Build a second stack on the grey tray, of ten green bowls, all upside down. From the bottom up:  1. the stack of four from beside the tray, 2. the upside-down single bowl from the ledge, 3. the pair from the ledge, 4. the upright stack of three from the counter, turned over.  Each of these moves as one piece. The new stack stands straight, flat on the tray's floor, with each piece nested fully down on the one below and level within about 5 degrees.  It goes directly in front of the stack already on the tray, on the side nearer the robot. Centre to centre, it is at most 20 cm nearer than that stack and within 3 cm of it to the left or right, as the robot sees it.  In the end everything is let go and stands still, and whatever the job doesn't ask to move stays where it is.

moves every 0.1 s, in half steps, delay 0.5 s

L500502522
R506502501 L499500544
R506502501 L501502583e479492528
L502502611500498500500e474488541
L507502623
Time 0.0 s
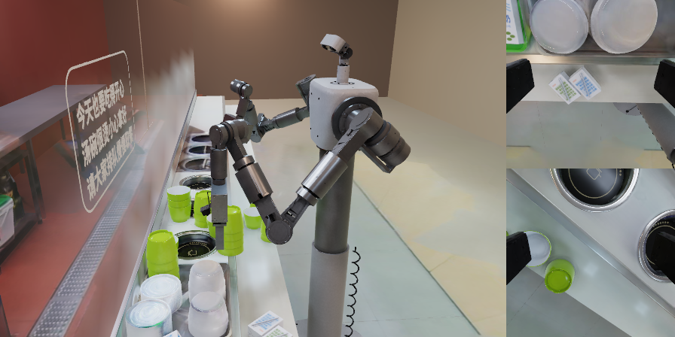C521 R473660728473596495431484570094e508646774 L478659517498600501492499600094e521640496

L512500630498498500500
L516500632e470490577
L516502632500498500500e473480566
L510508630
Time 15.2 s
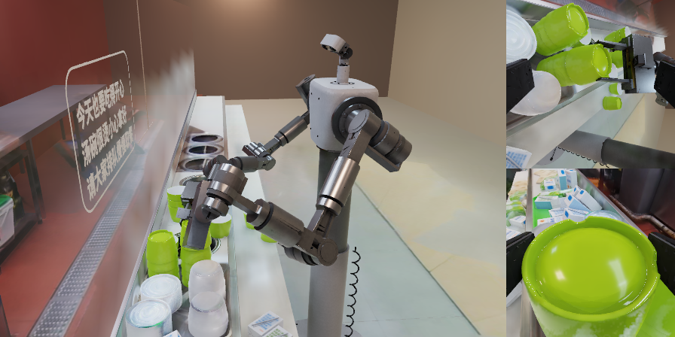C521 R453667553477539411403501525082e517653686 L459639509470552580520421558094e544638468

hold
hold
hold
R500480500 L506504521500504502500
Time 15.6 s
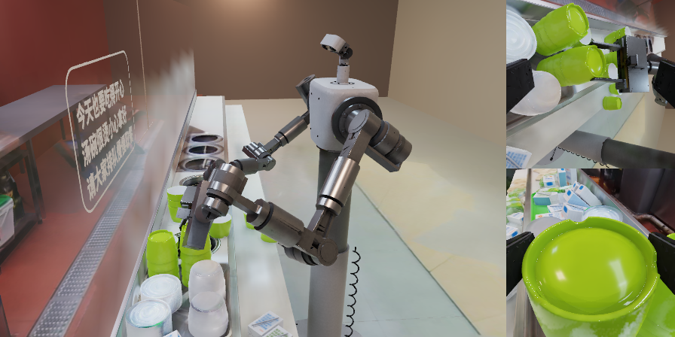C521 R452670553478539410403500524088e517654686 L459639509470552580520421558094e544638468

R500460500 L512508541499508506500
R490450533504504498460 L522516577497514514500
R479444566507510495460 L529524602494518519500
R465466599511516495467 L532528618494522521500
R462488617513520493488 L533528624494524521500
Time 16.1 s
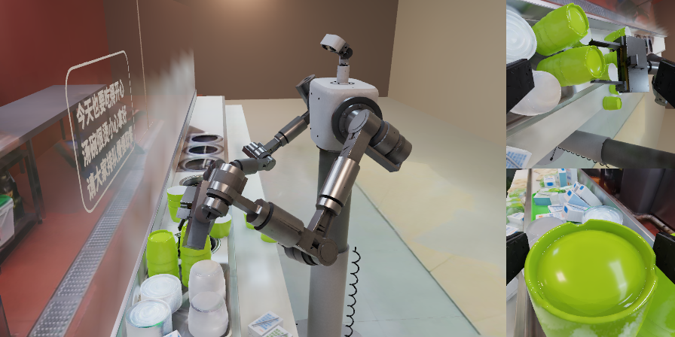C521 R453670553478538410403500524094e517654687 L460639510471552580521421558094e544639468

R461506625513522493500 L533530626494526521500
R465514625513522495500e490522573 L531532626494526521500
R467522623511522495500e496524572 L529534626496526522500
R467526623511522495500 L529536626496528522500
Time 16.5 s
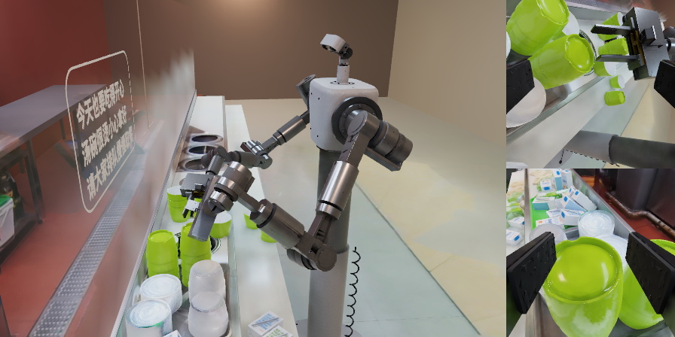C521 R450659562475542413404503529050e513654692 L465642527474551582536426557094e545647475

R469532623511522493500 L527538624494530521500
R469530623511522493500 L525540623494530521500
R471530624511522493500 L525544623496530522500e489530581
R471528622511524495500 L527544624496530522500e491528584
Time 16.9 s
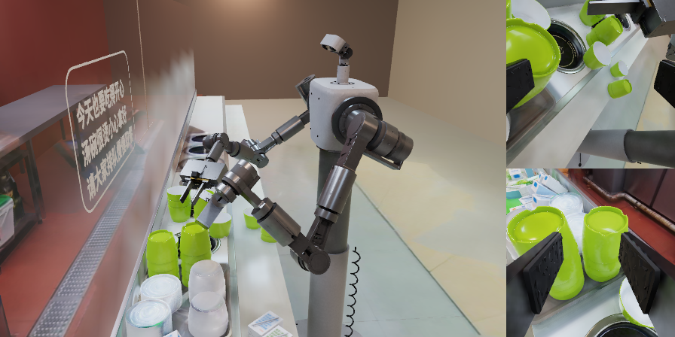C521 R443659587464550421410504544042e510658706 L471648554482552584557436552094e544657488

R471528624511524495500 L529546622494526523500
R473528624509524493500 L530548620494524523500
R473530624509526493500 L534550618494522523500
R473528624511526493500 L538552617494520523500
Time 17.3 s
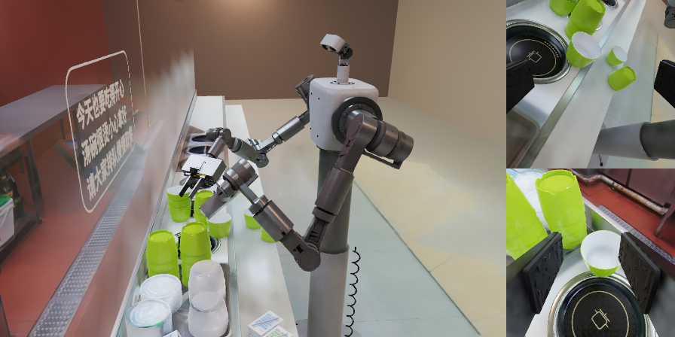C521 R436665613454558432419504558042e511662720 L477657580491553584577450539094e542663502

R474526614511524495500 L547558612496518520500
R475524606509522495500 L551560606496514516500
R484520577505516494500 L556564602497512514500
R488512553504512496500 L558564601497512514500
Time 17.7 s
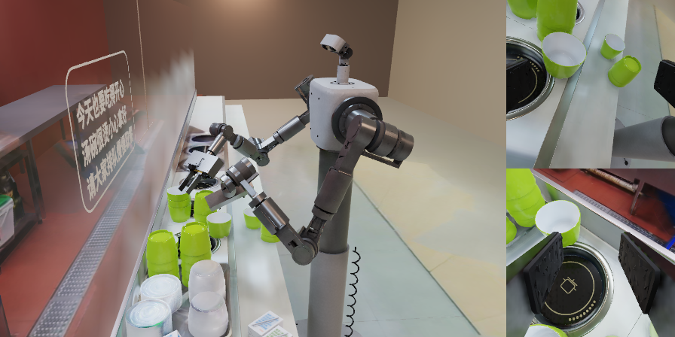C521 R430670638446564445430503572042e513664731 L483667605498556583591466525094e543669519

R495506528502506500500 L560564599497512512500e537518534
R499502506 L562564599497512510500e531514529
L562568597497512510500
L564566597499510510500
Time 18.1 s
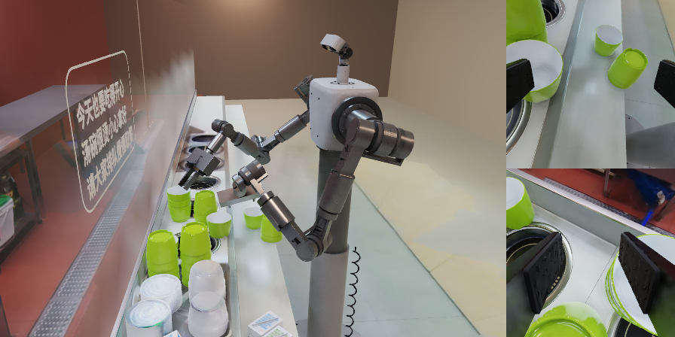C521 R425676661441570459444501583042e515665740 L492679628499559581597481515094e549674532

L564564595497510510500
L565566593497510510500
L554556582499508508500
L547548569499506506500
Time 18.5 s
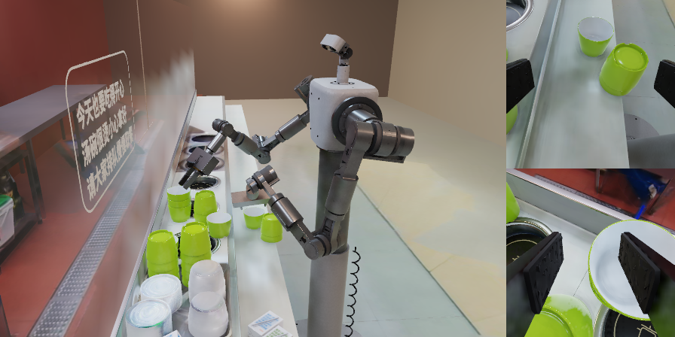C521 R424677666440571462447500585042e516665743 L505693649501561579599490507094e557678541

L533532548500506504500
L523520533500504504500
L510510515e518500522
L504502504e514500516
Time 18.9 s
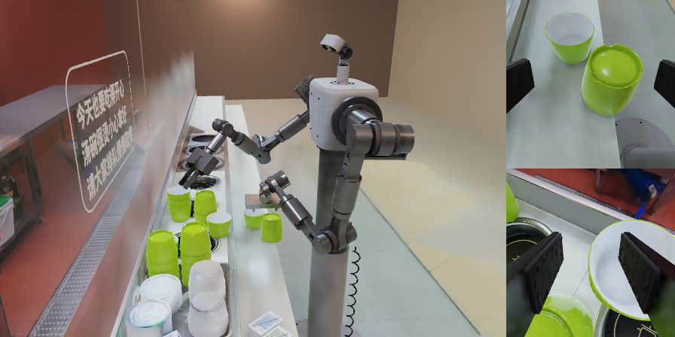C521 R424677666440571462447500585042e516665743 L518706669502563578600497500094e565680552

hold
hold
hold
L503512514
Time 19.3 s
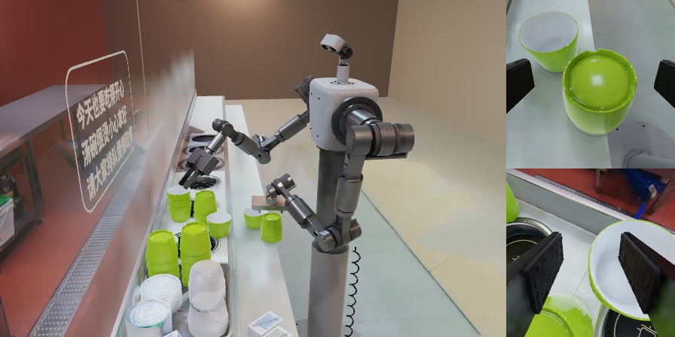C521 R424677666440571462447500585042e516665743 L524713678503563577600500496094e570681557

L505524527
L507536529
L505546527
L504542515
L502532504e511500509
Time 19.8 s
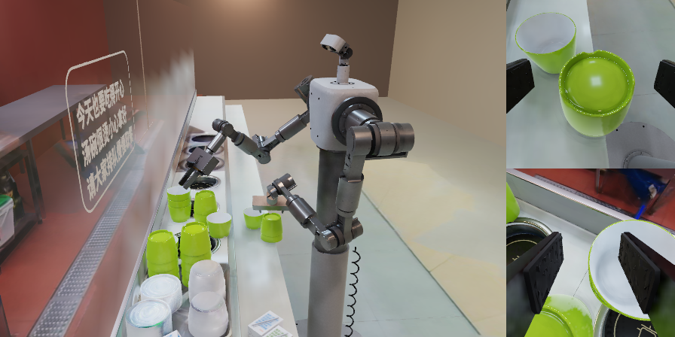C521 R424677666440571462447500585042e516665743 L524713679503563577600500496094e572681559

L500518500500500500460e511500509
L502504502500500498460
L500500500500500498460
L500500500500500500460
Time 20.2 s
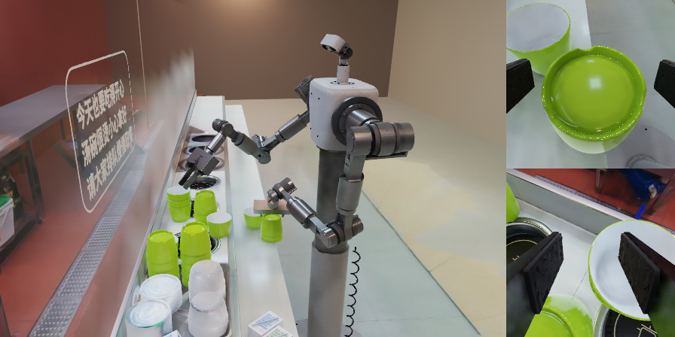C521 R424677666440571462447500585042e516665743 L525721684503563577600501496094e573680562

L500500500500500500460
hold
L500480500
L500458500
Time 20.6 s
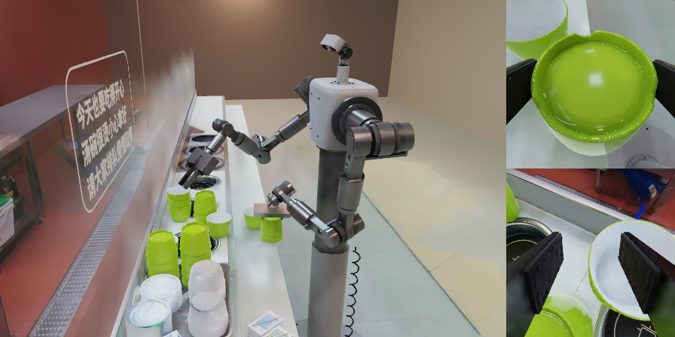C521 R424677666440571462447500585042e516665743 L525725684503564577600500496083e574680563

L488428483
L478406465
L462406442
L454414425
L448418418
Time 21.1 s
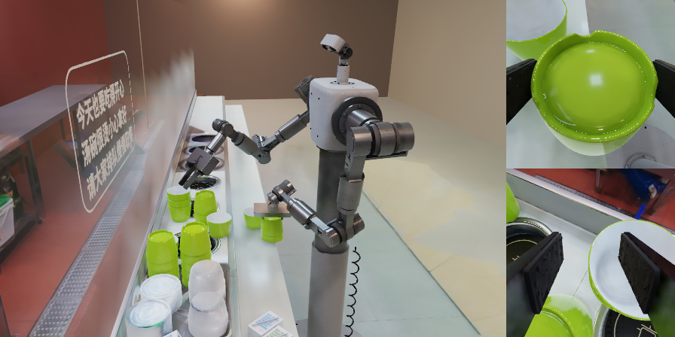C521 R424677666440571462447500585042e516665743 L526723684503564577600500496083e574680563

L448416420500502502490
L446418418e418478439
L444418418e413472430
L443420416
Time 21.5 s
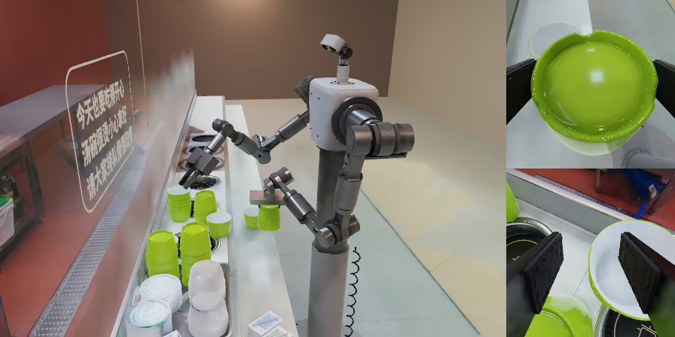C521 R424677666440571462447500585042e516665743 L520704675504564577600500496083e568679560

L443420416
L438420417
L436422417500496500490e423448426
L434426417e428446420
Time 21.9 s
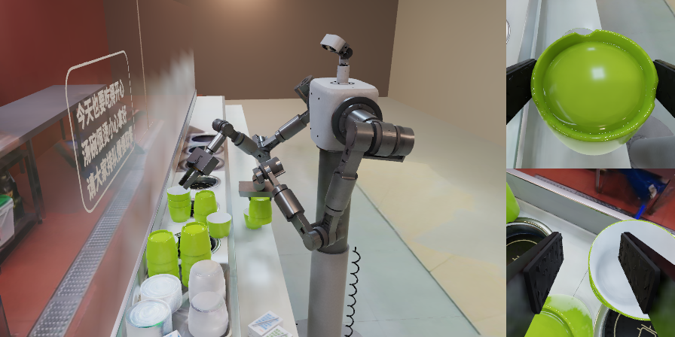C521 R424677666440571462447500585042e516665743 L510687658504564577600500495083e554676550

L429432414500494502490
L431430412500492502490
L437432411500494500490
L441432407500494500490
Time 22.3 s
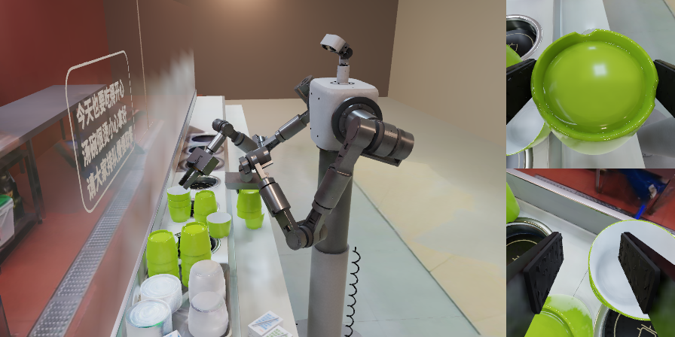C521 R424677666440571462447500585042e516665743 L497671640504564577600499496083e539669538

L442432405500492500490
L444436402500492500490
L446440398500492502490
L449454392500492502490
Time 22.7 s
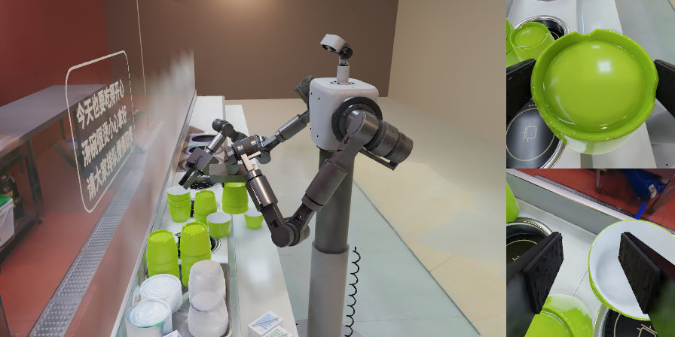C521 R424677666440571462447500585042e516665743 L483656622500564577600500500083e527658524

L449464388500492500490
L450478384500492500490
L450486382500494500490
L455498389500494500490
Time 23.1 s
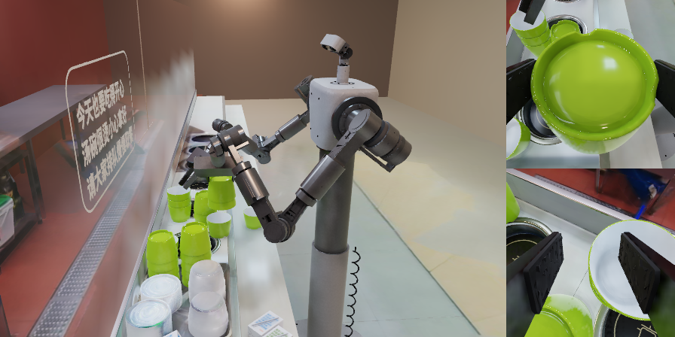C521 R424677666440571462447500585042e516665743 L472643601496564577600499505083e521648512

L461502397500494500490
L472504425
L481502450500496500490
L490500477
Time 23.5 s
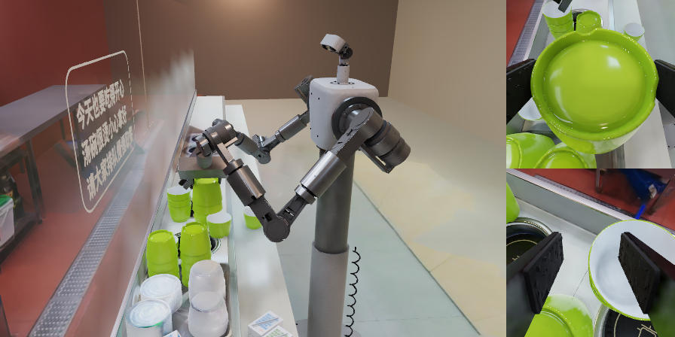C521 R424677666440571462447500585042e516665743 L461637578492564576599500510083e520639499

L497500494
hold
hold
L500514498
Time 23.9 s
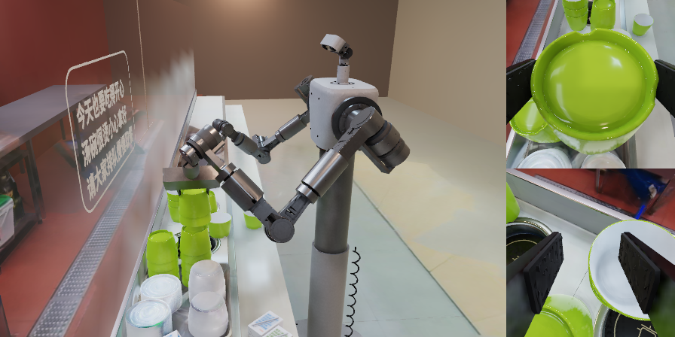C521 R424677666440571462447500585042e516665743 L454638559490564576599500514083e521635490

L500530496
L500550498
L500560500
L502556500
L502546500
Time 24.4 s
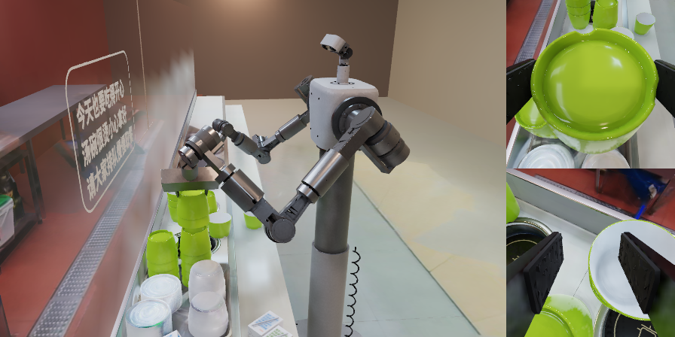C521 R424677666440571462447500585042e516665743 L453638557489564576599500515083e522635488

L500534500
L500524500
L500512500500500500514
L500504500500500500512
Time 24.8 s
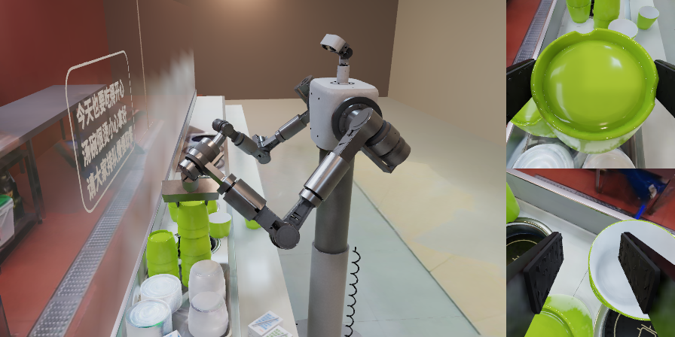C521 R424677666440571462447500585042e516665743 L453648556489564576599500515083e525639489

L500500500500500500509
hold
hold
hold
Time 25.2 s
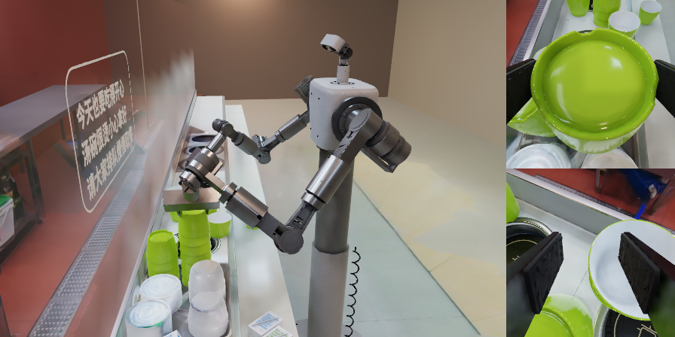C521 R424677666440571462447500585042e516665743 L453655556489564576599500515084e528643489

R492514497
R487528493
R487548493
R488560495
R496552498
R500540500
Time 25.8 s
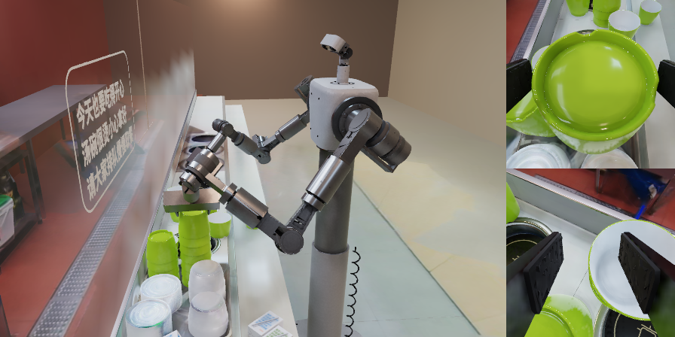C521 R424677666440570462447500585042e516666743 L453655556489564576599500515094e528643489

R500522500500500498460
R500508500500500498460
R500500500500500500477
R500500500500500502491
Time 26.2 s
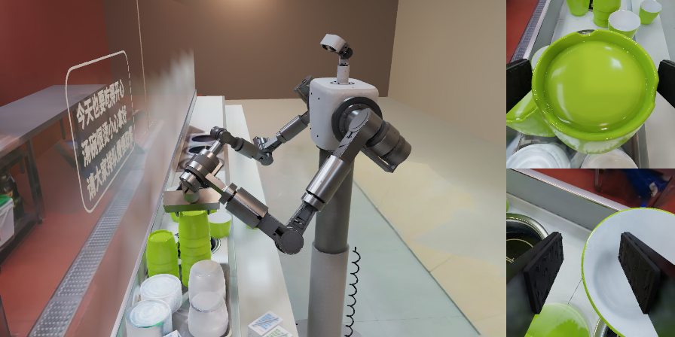C521 R421687665440570462447500585042e519668743 L453655556489564576599500515094e528643489

R500500500500500500491
R500500500502500500491
hold
hold
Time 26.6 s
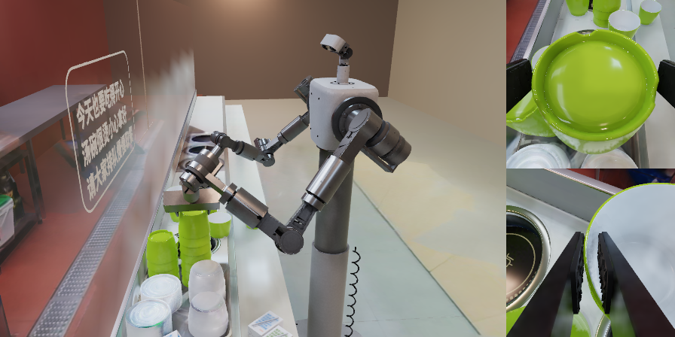C521 R422691665440571462447501585009e521669743 L453655556489564576599500515094e528643489

hold
hold
R500480500 L500494500
R500460500 L500486500
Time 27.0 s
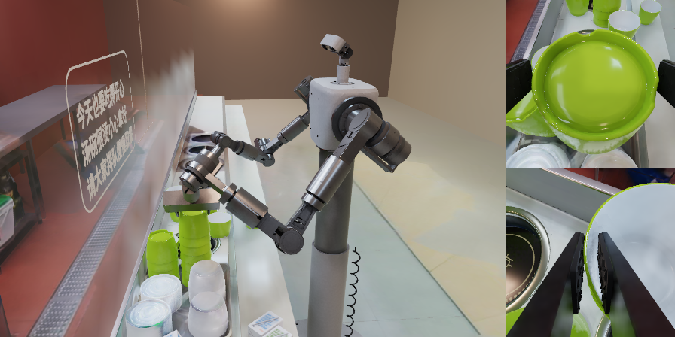C521 R421691665440571463447500585009e521669743 L453655556489564576599500515094e528643489

R498424498496500500491 L500474502
R496396496494502499491 L500466502
R492394481474508495491 L500454504502498498500
R489404469455514489491 L499446508502496496500
R494432465445516486491 L500442522503490492500
R496456463441516486491 L502442534503484488500
